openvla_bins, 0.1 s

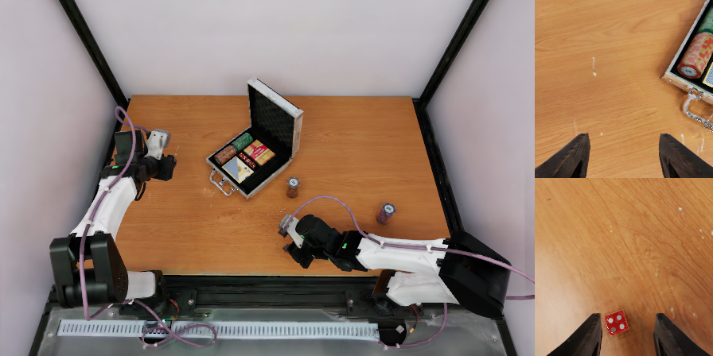R 66 188 948, -51 10 85, 56 -71 42, 33. L -297 -50 968, 15 -20 97, 97 20 -11, 46. Camera 952, -1 -52 -85

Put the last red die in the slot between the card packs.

128 129 130 127 122 119 99 128 128 128 128 128 128 132
